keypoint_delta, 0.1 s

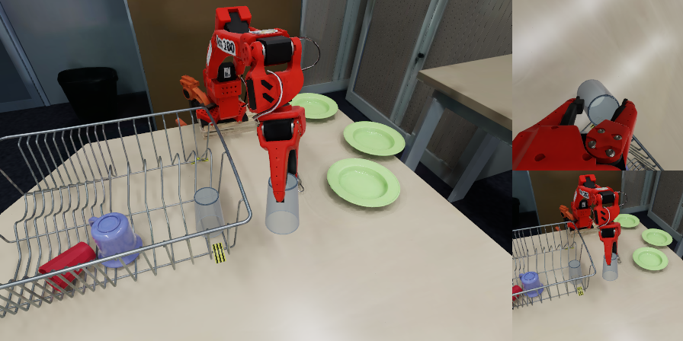R 41 254 264, 15 91 -39, -33 -32 -89, 40. Camera 382, 1 66 75, 100 -1 0

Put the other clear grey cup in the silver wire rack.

R475462505489480446514504518
